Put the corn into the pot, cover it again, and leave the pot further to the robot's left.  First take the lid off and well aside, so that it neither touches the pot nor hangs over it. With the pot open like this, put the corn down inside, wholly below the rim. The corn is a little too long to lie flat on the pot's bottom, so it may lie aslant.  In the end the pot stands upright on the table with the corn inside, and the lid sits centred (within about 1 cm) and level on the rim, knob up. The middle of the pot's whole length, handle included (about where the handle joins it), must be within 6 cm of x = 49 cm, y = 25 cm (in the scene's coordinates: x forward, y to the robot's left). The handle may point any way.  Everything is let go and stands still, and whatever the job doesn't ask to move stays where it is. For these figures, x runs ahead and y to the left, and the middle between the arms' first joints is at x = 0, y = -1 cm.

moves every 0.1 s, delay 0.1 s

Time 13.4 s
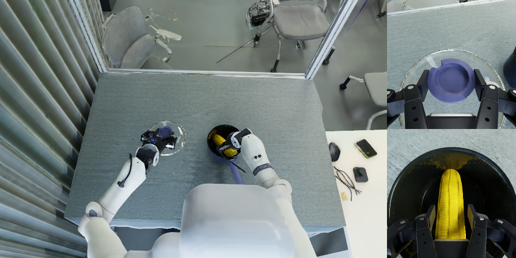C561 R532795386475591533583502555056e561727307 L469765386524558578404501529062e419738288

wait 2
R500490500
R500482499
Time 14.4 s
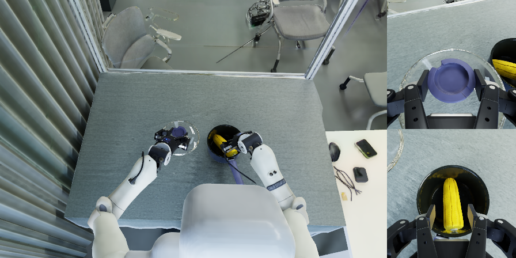C561 R534771378473580554588499547058e577740289 L487765386534558574409501540062e428739293

R515511436522514513509e522535401 L570502505500513500490
R512514446516511510500 L570502505500513500490
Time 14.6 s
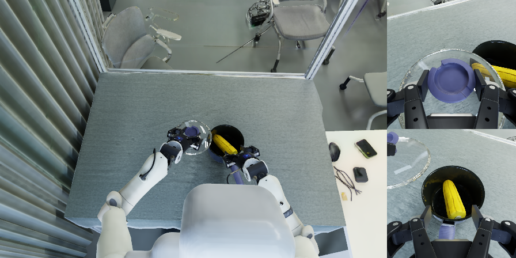C561 R538770365473563573593499536069e583749270 L501766387541558571413501549062e436738297

R509508467511508507500 L568503504500512500490
R506508477505505504500 L567504504500512500490
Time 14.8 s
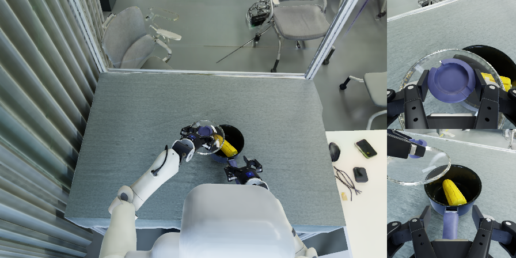C561 R539771358475554581595500530069e585752257 L511766387545558568416501555062e442737300

R503503490502503501500 L553512503500510500490
R501503496 L539518502500507500490
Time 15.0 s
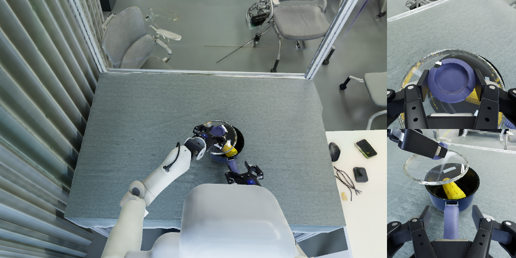C561 R540772353476549584596502526069e584753250 L525767387551557564422501562062e451735304

L519521500499503501490
L508516498
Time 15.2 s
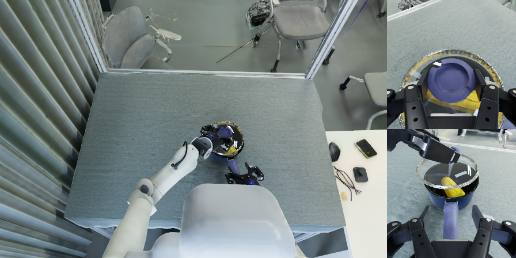C561 R541773352477549584597502525069e584753249 L534772388555557561425501566062e459733305

L501509499
L501505499
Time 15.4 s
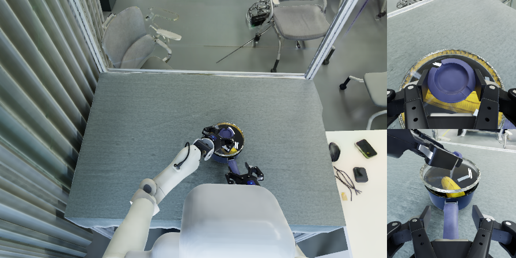C561 R541773352477549584597502525069e584753249 L535774388555557561425501567062e460733305

L501503498
L501502498
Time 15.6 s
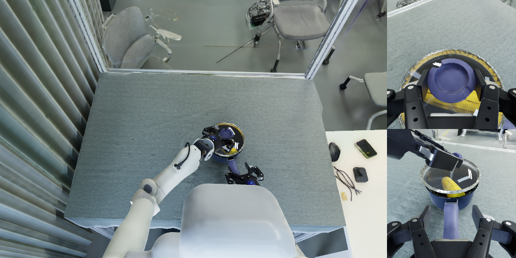C561 R541773352477549584597502525069e584753249 L535774388555557561425501567062e460733305

L501502498
L500503499
L500502499
L500502499
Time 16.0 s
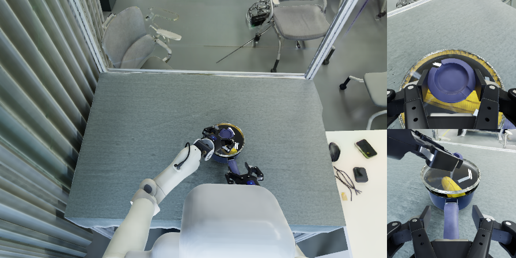C561 R540773352477549584597502525069e584753249 L535774388555557561425501567062e461733305

hold
hold
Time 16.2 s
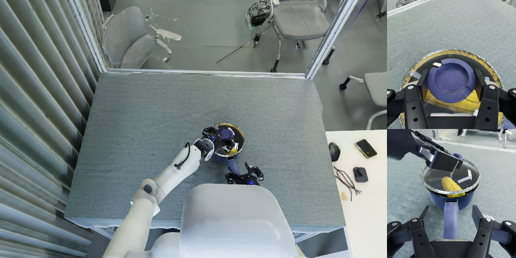C561 R540773352477549584597502525069e584753249 L535775387555558560425501567062e461733305

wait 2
L500505500
L500509500
L500509500
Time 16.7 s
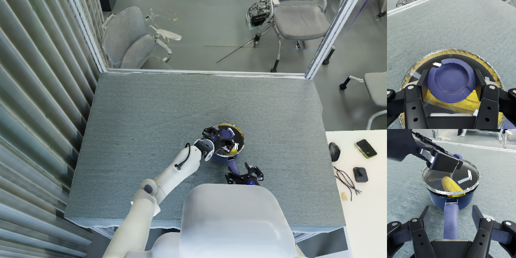C561 R540773352477549584597502525069e584753249 L535776388555558561425501567062e461733305

L500507500
L500503500500500500521
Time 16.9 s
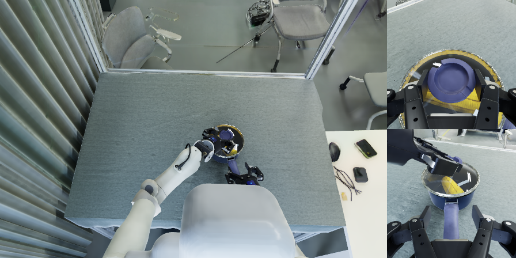C561 R540773352477549584597502525069e584753249 L535777387555557561426501567062e462734305

L499502500500500500521
L499502500500500500518
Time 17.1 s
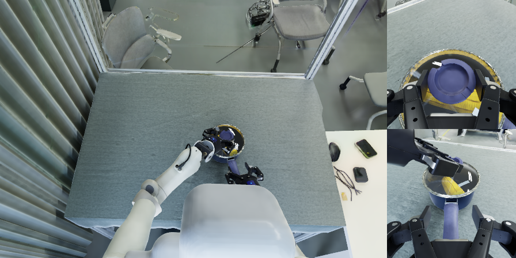C561 R540773352477549584597502525069e584753249 L535777388555557561426501567070e462734305

L499502500500500500505
L499503500
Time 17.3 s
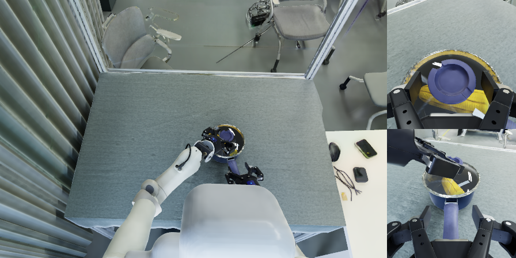C561 R540773352477549584597502525069e584753249 L535777388555557561426501567081e462734305

L499503499
hold
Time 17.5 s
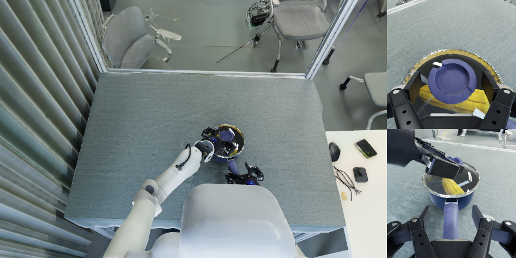C561 R540773352477549584597502525069e584753249 L535778388555557561426501567082e462734305

L497492497e490498503
L495483495e483498503
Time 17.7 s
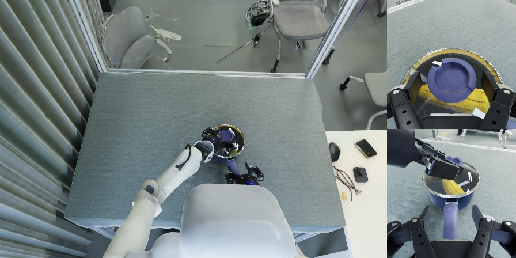C561 R540773352477549584597502525069e584753249 L535778387556557560426502567082e461734305

L484468491501499501500
L476457485501498500500
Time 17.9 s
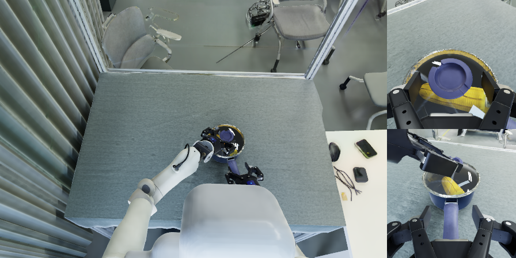C561 R540773352477549584597502525069e584753249 L534773385555558560426501567082e457734305

L459466483503494499500
L445479483504491498500
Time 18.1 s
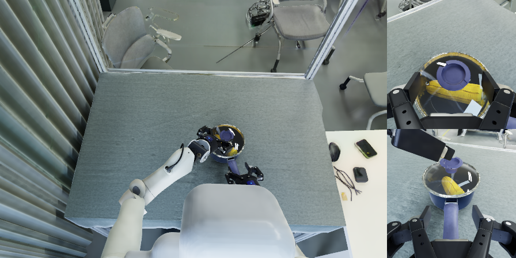C561 R540773352477549584597502525069e584753249 L530766383554557561425501566082e451734305

L438490482503490498500
L437492483504489499500
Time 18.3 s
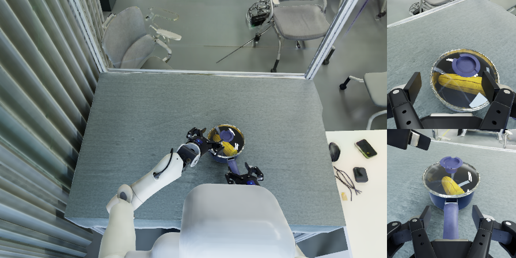C561 R540773352477549584597502525069e584753249 L520761380551554566421500561082e441737301

L437492483504489499500
L438492482504489499500
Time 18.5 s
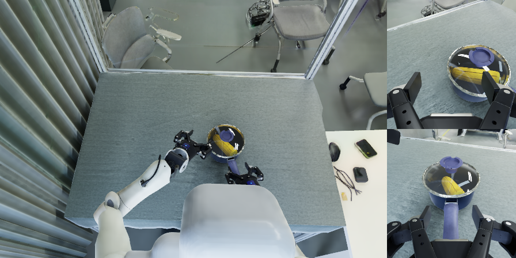C561 R540773352477549584597502525069e584753249 L507758377547552572417499555082e431738296

L438491482504489499500e464504462
L438492482504489498500e466502460
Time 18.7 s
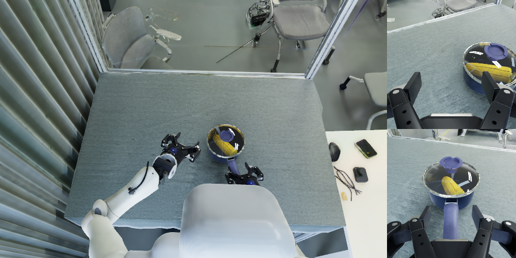C561 R540773352477549584597502525069e584753249 L491756373540548578412498547082e420739287

L438493481503489498500
L438492481503489499500
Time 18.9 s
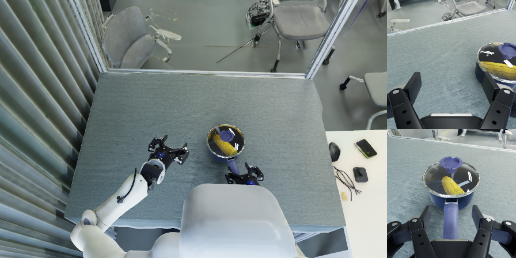C561 R540773352477549584597502525069e584753249 L479753370535545582408499540082e413739280

L438491481504489499500
L438492481504489499500
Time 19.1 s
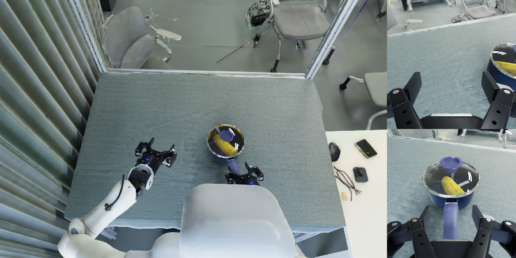C561 R540773352477549584597502525069e584753249 L466751367529542586405499533082e406737272

L438492481503489499500
L438492481503489499500
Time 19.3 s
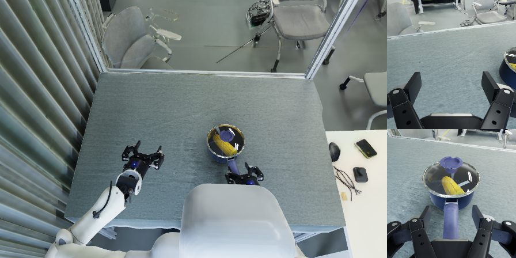C561 R540773352477549584597502525069e584753249 L453749364523539589403499525082e400734264

L438492481503489499500e482483457
L438492480503490500500e486483458
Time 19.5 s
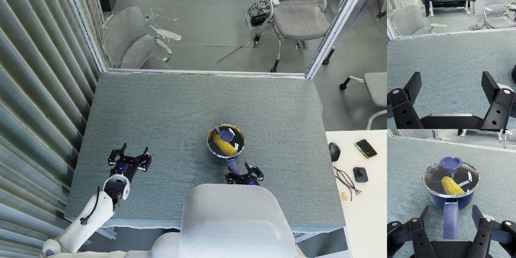C561 R540773352477549584597502525069e584753249 L444747362518536591402500520082e395731258

L448494482503491500500
L456496485502492500500
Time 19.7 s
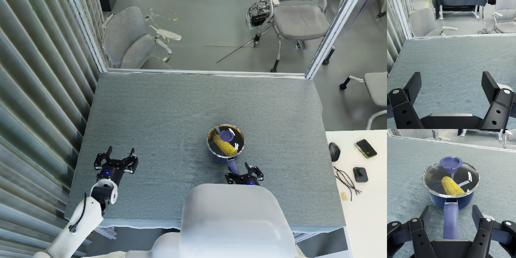C561 R540773352477549584597502525069e584753249 L428744358510533594401500510082e392727249

L471497490501495499500
L480498494501497500500
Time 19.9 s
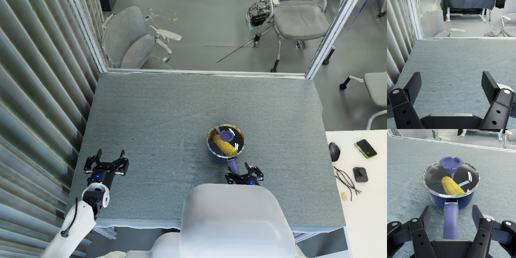C561 R540773352477549584597502525069e584753249 L421743356506531595400501506082e390724244

L490500497
L496501499
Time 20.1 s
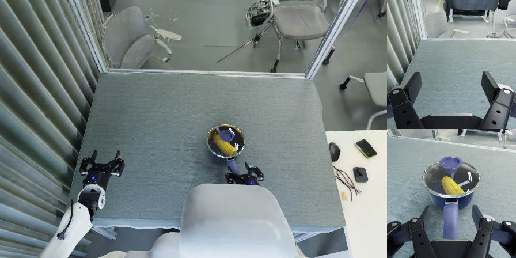C561 R540773352477549584597502525069e584753249 L418743355504531595400501504082e390723242

hold
hold
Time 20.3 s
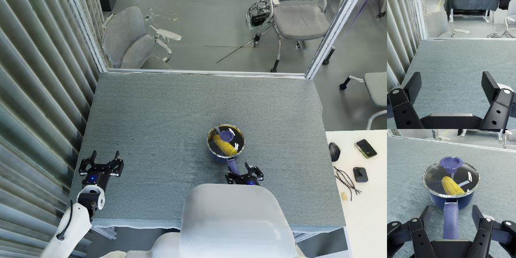C561 R540773352477549584597502525069e584753249 L417743355504531595400501504082e390723241

hold
R499509501
R499519503
R498530503
